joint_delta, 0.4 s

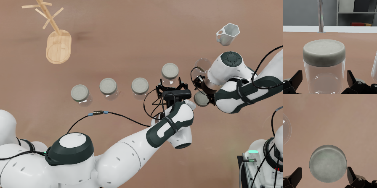R joints -8 7 46 -160 -8 166 101, 278 -272 32, -4 4 -100, -82 -58 1, 89. L joints 66 -72 -134 -86 44 130 -130, 364 -115 56, 97 6 -25, 6 -100 0, 89. Camera -91 17 1042, 36 1 -93, -1 -100 -1

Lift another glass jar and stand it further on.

R542295535489810354276500 L528478510522506522504500
